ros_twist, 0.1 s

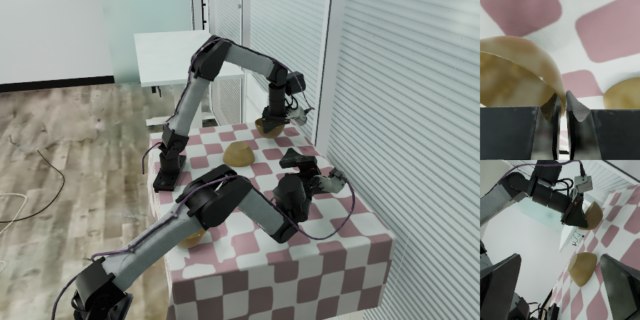R 411 197 143, 19 93 30, 44 19 -88, 86. L 316 545 73, 5 19 -98, -17 -97 -19, 5. Camera 336 -804 725, -8 86 -50, 100 9 0

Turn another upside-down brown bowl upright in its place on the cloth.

right_twist: {linear: {x: 0.000, y: 0.000, z: 0.000}, angular: {x: 0.00, y: 0.00, z: 0.00}}
right_gripper: {position: 0.087}
left_twist: {linear: {x: -0.007, y: -0.004, z: -0.034}, angular: {x: -0.02, y: -0.01, z: -0.03}}
left_gripper: {position: 0.000}
